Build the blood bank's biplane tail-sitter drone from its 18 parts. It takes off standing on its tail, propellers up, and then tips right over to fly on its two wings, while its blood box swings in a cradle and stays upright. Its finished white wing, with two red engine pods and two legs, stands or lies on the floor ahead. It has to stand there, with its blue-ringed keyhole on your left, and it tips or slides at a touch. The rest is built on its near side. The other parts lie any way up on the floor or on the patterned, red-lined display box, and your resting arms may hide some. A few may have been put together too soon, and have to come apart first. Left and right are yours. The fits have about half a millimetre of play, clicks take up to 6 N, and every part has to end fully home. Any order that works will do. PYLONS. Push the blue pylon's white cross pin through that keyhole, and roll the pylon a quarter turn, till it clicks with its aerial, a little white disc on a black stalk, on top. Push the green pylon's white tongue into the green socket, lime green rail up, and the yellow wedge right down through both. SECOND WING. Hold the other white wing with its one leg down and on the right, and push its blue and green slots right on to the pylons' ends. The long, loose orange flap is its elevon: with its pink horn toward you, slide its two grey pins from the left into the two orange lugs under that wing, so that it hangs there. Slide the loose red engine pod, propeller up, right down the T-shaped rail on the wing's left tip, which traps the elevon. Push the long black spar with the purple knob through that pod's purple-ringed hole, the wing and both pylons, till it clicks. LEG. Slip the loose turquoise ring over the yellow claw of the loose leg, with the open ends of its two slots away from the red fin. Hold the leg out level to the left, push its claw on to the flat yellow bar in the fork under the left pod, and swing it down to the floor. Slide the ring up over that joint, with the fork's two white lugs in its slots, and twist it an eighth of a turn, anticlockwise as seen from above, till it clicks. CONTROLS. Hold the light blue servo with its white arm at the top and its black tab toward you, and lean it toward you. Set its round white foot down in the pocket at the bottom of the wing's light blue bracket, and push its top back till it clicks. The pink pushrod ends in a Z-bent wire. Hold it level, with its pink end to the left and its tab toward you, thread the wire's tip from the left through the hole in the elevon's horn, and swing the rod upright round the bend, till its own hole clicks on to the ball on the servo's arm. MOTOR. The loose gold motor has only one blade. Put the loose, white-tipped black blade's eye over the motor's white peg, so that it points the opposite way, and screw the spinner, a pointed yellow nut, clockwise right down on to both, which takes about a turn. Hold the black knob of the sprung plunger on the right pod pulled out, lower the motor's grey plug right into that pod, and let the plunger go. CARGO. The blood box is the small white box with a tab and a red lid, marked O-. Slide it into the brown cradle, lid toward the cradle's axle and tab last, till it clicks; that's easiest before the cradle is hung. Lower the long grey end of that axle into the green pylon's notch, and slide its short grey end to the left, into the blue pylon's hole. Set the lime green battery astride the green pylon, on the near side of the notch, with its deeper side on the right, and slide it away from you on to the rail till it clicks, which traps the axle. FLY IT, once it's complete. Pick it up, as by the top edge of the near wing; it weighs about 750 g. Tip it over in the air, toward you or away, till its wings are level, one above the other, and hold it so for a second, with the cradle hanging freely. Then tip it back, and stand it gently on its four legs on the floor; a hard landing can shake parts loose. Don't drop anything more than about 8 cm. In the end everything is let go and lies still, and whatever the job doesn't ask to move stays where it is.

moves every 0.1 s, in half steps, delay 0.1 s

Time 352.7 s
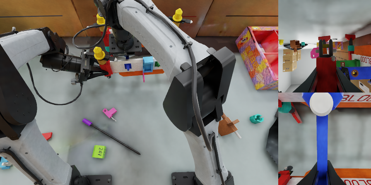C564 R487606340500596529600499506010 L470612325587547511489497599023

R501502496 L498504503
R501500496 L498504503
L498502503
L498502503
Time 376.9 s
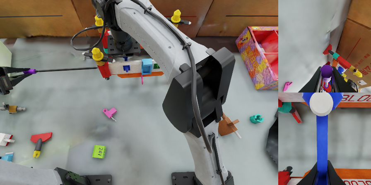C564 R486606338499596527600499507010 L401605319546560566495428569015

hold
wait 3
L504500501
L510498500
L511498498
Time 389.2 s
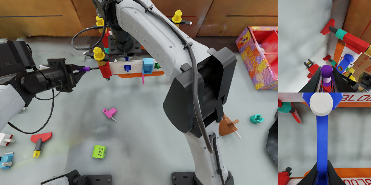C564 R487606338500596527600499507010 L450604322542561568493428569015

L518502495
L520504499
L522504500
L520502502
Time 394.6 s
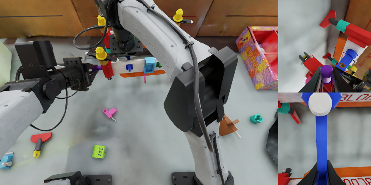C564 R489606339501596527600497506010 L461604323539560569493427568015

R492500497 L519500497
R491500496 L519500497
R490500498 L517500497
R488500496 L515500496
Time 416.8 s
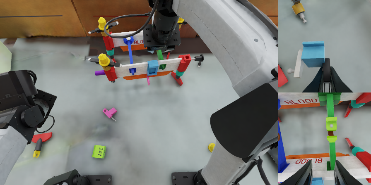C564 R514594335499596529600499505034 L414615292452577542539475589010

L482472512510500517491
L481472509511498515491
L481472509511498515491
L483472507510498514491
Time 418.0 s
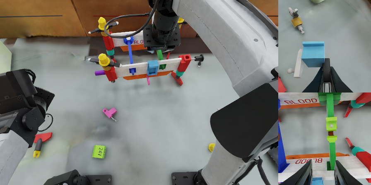C564 R514594335499596529600499505034 L412611294446570547542474587010

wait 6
L522494518501512508491
L541486536503524519491
L559474551507532529491
L560462554511532537491
L532462537512520528491
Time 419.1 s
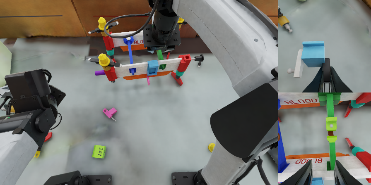C564 R514594335499596529600499505034 L421611299449566554556478580010

L533458533514518529491
L540454533515518530491
L543458530514518525491
L547456528517518524491
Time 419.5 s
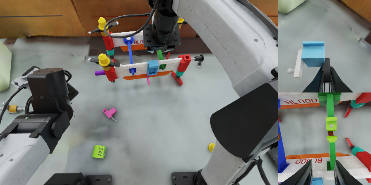C564 R514594335499596529600499505034 L430607305450557564570483570010

L549452524521518527491
L551456521519516525491
L558452518520518524491
L559448514523516523491
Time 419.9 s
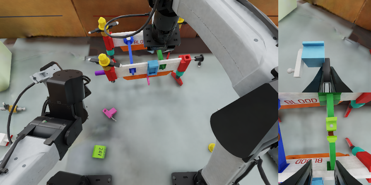C564 R514594335499596529600499505034 L440604308453548574580488559010

L554452511520516521491
L558452504522514520491
L562448502523514519491
L552456499521512515491
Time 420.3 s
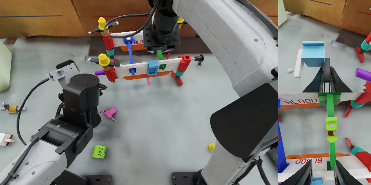C564 R514594335499596529600499505034 L451599309458538583588493548010

L549454493522510513491
L554452486522512513491
L547458489519510511491
L550456484520510509491
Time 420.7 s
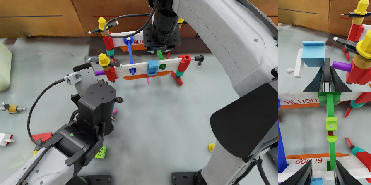C564 R514594335499596529600499505034 L462595308465528590593497537010

L552458478521510508491
L544466479518508505491
L543464474519508504491
L546460466521508505491
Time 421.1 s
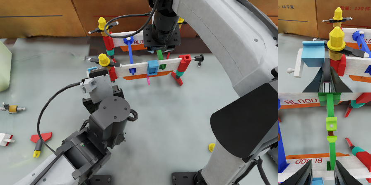C564 R514594335499596529600499505034 L472592305472520594596499528010

L551462462519512504491
L551462455519512501491
L545462449520510499491
L549464444520512499491
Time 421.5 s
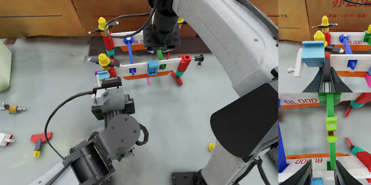C564 R514594335499596529600499505034 L480589300480512597598500520010

L544468438516512499491
L537468433515512496491
L530472436513510495491
L531486473509504494491
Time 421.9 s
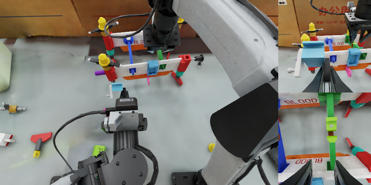C564 R514594335499596528600499505034 L491585288494504600600500506010

L538496509505498496491
L547506538503496495491
L557506552503498492491
L555500553506500485491
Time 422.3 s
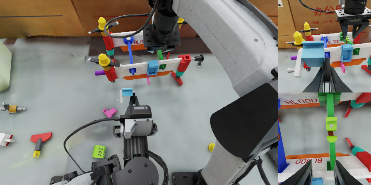C564 R514594335499596528600499505034 L496588287494502600600504506010

L555498551507504483491
L546502542506506485491
L539502539506506485491
L534500536505506486491
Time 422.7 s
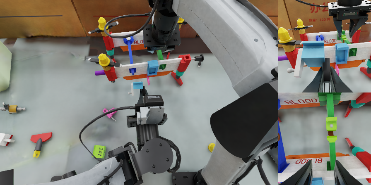C564 R514594335499596528600499505034 L503593295491502600600504509010

L534504536506506487491
L532508535505506489491
L529510535505506489491
L528510534505504489491
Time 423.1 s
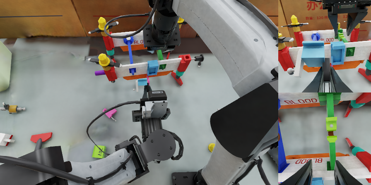C564 R514594335499596528600499505034 L506597299492502600600502508010

L526510536505504489491
L526516536504504491491
L523516533504506491491
L519508525504506491491
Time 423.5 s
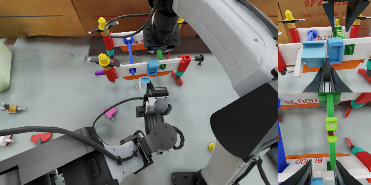C564 R514594335499596528600499505034 L509602304492502600600502508010

L518504523504506491491
L517502521504504491491
L516504523504504491491
L514506522505504493491
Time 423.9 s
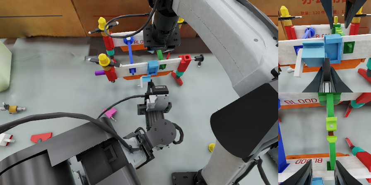C564 R514594335499596528600499505034 L510605307492502600600501508010

L513498524503504492491
L512492525505504493491
L512488525505504493491
L511492522503504495491
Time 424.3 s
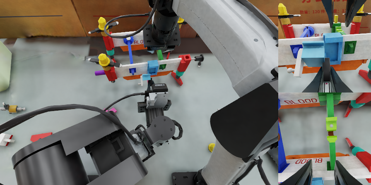C564 R514594335499596528600499505034 L510606309492501600600500508010

L511494515
L512494511
L511496508
L510496510
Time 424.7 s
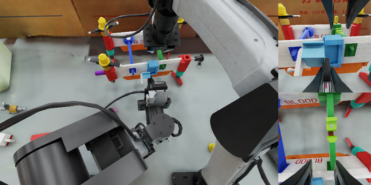C564 R514594335499596528600499505034 L510606311492501600600499508010

L510496510
L507496507
L505498503
hold
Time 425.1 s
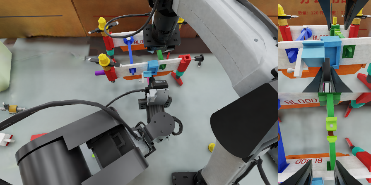C564 R514594335499596528600499505034 L511605312493500600600498507010

hold
hold
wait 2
R510510502500494500500
R520518507500490500500
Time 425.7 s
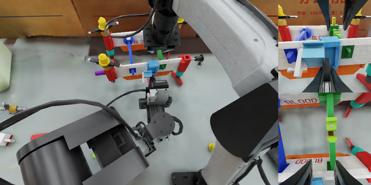C564 R514594335499596528600499505034 L511605312494500600600498506010

R525528510500488500500
R521524512504486501500
R507520515506488502500
R498514513509490501500
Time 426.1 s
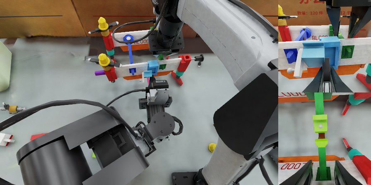C564 R519601336500597525600498508034 L511605312494500600600498506010

R494506515510492502500
R495500511508494503500
R495496511508496503500
R498498510508496503500
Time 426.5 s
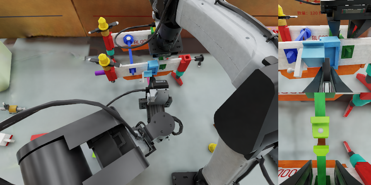C564 R518604337499597526599498511034 L511605312494500600600498506010

R499504509506498502500
R500510507
R499508509
R498504506
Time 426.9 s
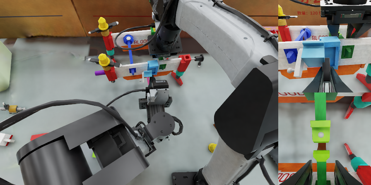C564 R518605338498596527599499511034 L511605312494500600600498506010

R499500504
R499498504503498500487
R499498502502498501487
R499498502502498501493
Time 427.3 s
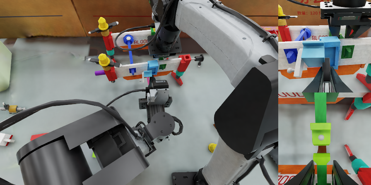C564 R518606338498596528599499511025 L511605312494500600600498506010

hold
hold
hold
R500498500500498500488
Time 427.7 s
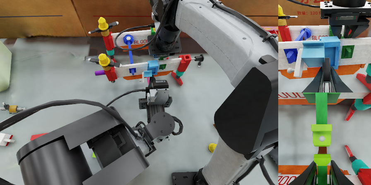C564 R518606339498596528599499511022 L511605312494500600600498506010

R501498498500500500488
R501498498500500500493
hold
hold
